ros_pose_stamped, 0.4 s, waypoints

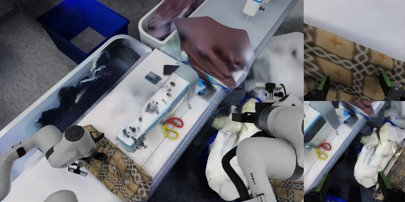R 351 -343 409, 51 1 -86, -3 -100 -2, 86. L 325 294 22, 1 1 -100, 29 96 1, 86. Camera -1 13 1161, 49 -1 -87, -3 -100 0
right_pose: {position: {x: 0.3512, y: -0.3433, z: 0.4090}, orientation: {x: -0.965, y: 0.016, z: -0.262, w: 0.007}}
right_gripper: {position: 0.0856}
left_pose: {position: {x: 0.3254, y: 0.2945, z: 0.0217}, orientation: {x: 0.147, y: 0.989, z: 0.004, w: 0.003}}
left_gripper: {position: 0.0856}

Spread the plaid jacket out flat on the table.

left_pose: {position: {x: 0.2902, y: 0.2135, z: 0.0088}, orientation: {x: 0.138, y: 0.990, z: -0.001, w: -0.001}}
